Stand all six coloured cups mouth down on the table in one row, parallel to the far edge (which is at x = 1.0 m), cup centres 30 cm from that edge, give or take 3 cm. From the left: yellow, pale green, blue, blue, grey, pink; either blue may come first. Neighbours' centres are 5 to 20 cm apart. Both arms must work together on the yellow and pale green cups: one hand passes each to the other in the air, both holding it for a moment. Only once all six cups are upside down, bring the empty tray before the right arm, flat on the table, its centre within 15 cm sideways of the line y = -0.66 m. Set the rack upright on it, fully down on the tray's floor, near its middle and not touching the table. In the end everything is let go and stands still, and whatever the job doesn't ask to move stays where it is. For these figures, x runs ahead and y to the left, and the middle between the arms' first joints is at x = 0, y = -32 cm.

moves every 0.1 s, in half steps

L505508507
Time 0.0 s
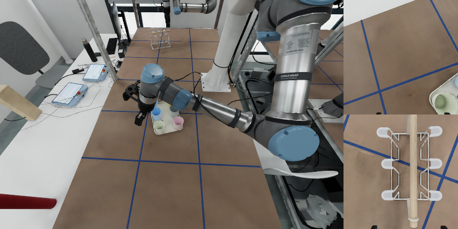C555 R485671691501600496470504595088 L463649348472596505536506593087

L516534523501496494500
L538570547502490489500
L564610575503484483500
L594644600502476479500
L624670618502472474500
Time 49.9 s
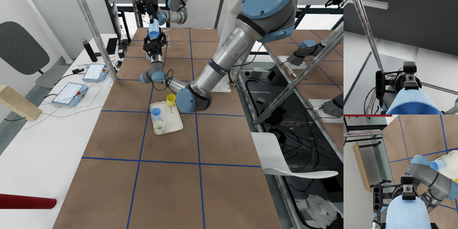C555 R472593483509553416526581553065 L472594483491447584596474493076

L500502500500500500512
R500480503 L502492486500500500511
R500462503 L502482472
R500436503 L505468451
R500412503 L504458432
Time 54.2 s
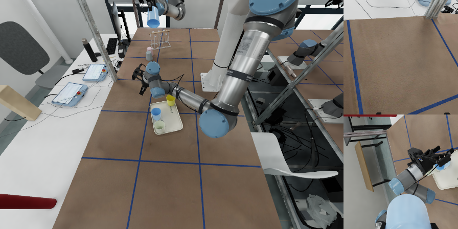C555 R472577484509553416526581553065 L446684436465587534532477592087

L585600346457472449500
L589584355461472451500
L589570365465474454500
L588558378469476458500
L583546391474478462500
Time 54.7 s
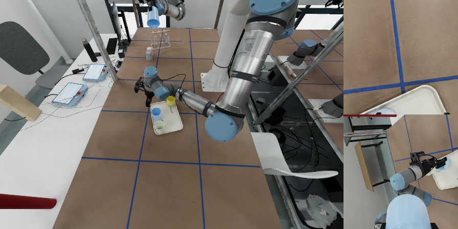C555 R472577484509553416526581553065 L458696416483598513516489598087

L574536407477480467500
L564528424481484472500
L552520442485486479500
L539512458490490485500
L525508473493494490500
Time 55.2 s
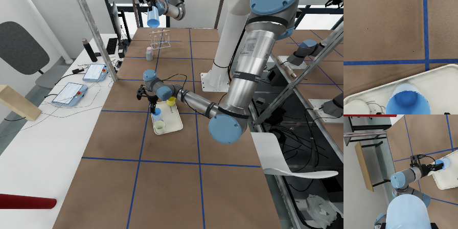C555 R472577484509553416526581553065 L468701403498600501505499600087

L514504485497496495500
L507502493
hold
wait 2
R485516503502506496490
R447560518508520487490
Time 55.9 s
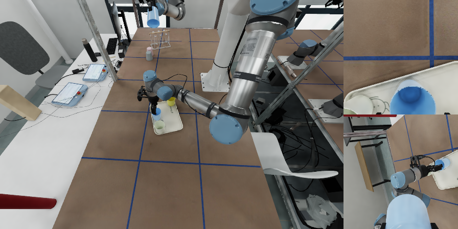C555 R471578484508553416526580553065 L470701402500600500504500600087

R390630542521542474490
R331720583535566459490
R353698576531558464490
R326770624543576453490
R371712602534558464490
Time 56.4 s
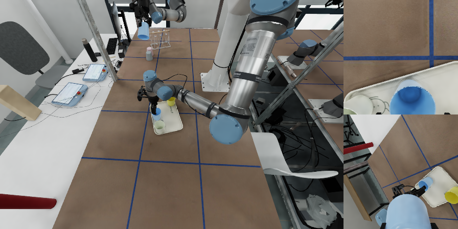C555 R453600492497563422551568553065 L470701402500600500504500600087

R350790663547576455490
R391728634536558465490
R422676605529544475490
R414742670542560466490
R438692638533546474490
